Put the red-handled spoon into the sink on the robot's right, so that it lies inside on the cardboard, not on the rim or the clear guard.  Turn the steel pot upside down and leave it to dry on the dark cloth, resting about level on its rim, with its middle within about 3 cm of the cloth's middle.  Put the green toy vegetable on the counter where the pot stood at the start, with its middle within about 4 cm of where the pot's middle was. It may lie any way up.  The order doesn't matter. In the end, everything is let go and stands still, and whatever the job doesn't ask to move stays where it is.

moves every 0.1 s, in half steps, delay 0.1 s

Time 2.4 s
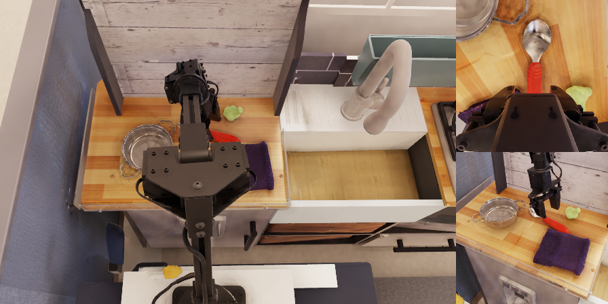C566 R503665339519598492472498404037

R494504506
R493502505
R494502503
R494504503
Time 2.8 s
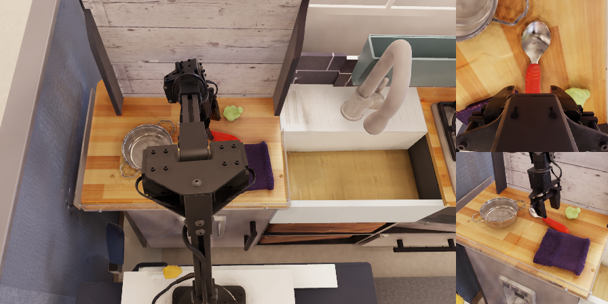C566 R502665339520598493473498404037

R496502502
hold
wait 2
R499514502
R500526500
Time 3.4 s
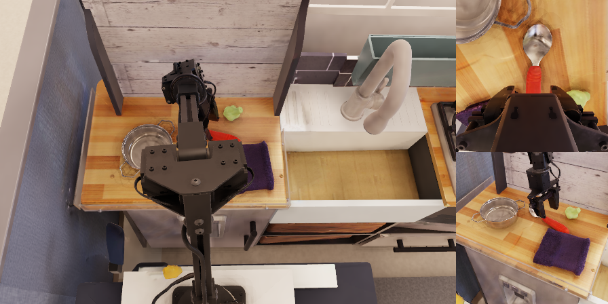C566 R502666339520598493474498403037

R501528498
R502522497
R502514497
R502512497
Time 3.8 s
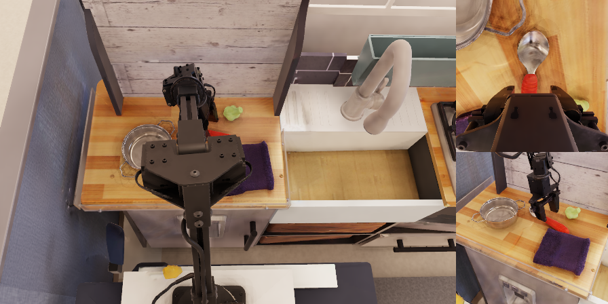C566 R502669340520598494475499403037

R503516495
R503518495499498502500
R503518495
R503514495
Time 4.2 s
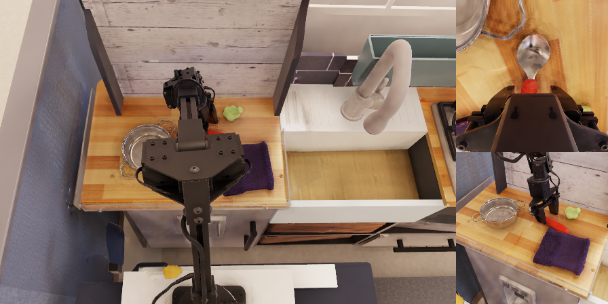C566 R502672341520598495476500403037

R503510495498502499463
R503506495498502499463
R503504495498502499478
R502502497500500500481
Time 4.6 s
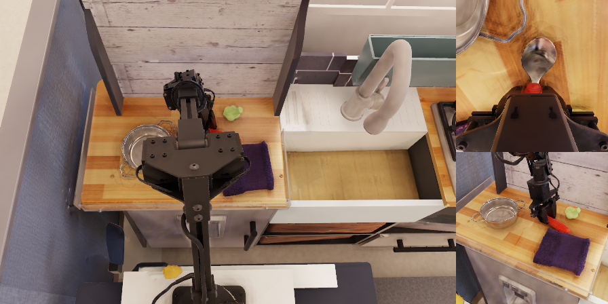C566 R502673340520598494477499403019

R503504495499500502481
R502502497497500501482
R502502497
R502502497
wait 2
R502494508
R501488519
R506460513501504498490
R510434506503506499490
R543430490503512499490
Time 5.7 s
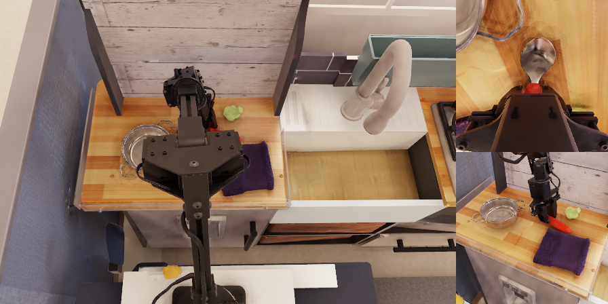C566 R503668340521597490474496403017

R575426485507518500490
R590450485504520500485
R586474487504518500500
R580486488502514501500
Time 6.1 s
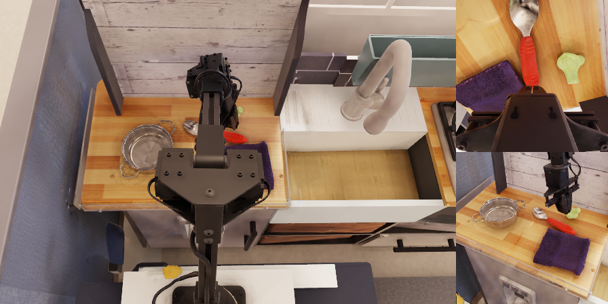C566 R516660338520598491464499407000

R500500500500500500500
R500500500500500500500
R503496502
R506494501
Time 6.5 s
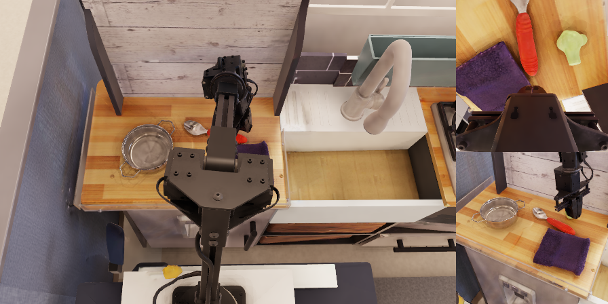C566 R519660337520598490464498407000

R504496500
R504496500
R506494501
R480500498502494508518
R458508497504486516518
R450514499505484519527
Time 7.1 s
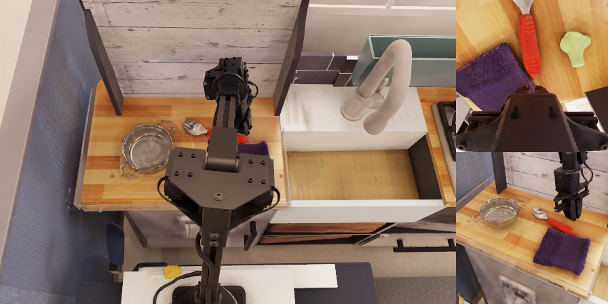C566 R517662336514598490466496406016

R453512505507486516516
R458512506506486513509
R470508504504488509500
R482508508503492506500
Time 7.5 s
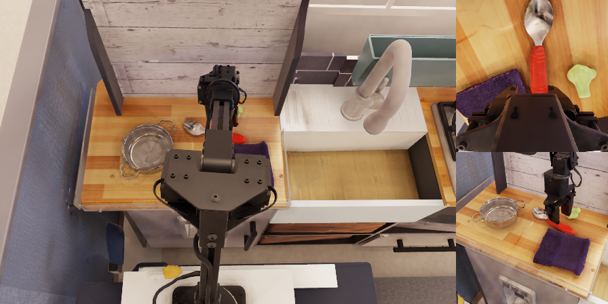C566 R510664337506600494474496404032

R486512513504494505500
R486512513504494505500
R486510513502492504500
R489512512502494504500
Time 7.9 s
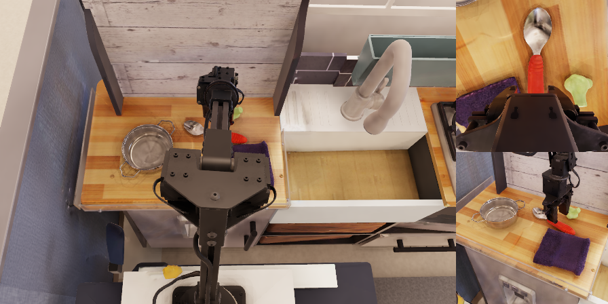C566 R509666338503600496477497403032

R488512514504494505500
R488508514504494505500
R491504511
R492500509
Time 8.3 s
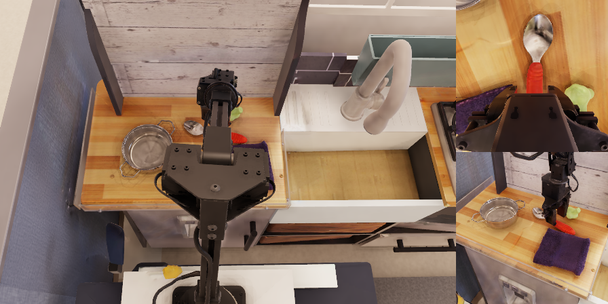C566 R508668339500600497479497402032

R493498508
R493496508
R493496508
R493498508
R495498504
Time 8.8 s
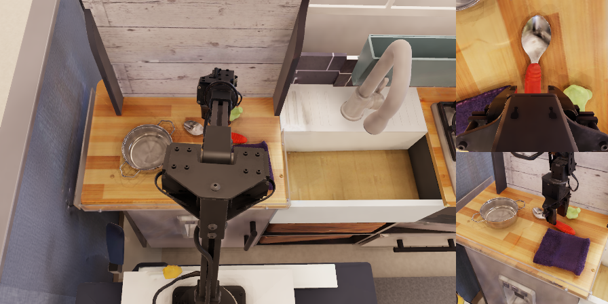C566 R507668339500600498479498402032

R496500502
hold
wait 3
R497510501
R496518502
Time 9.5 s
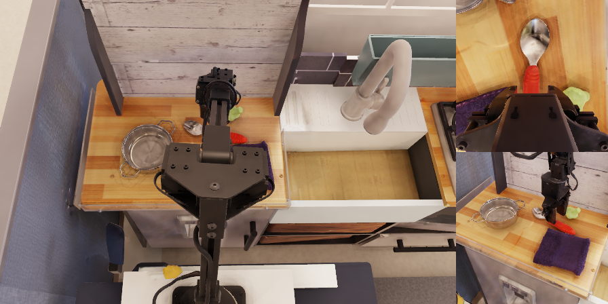C566 R507668340500600499480499402032

R496520502497500501500
R496518502
R497512501
R499512497
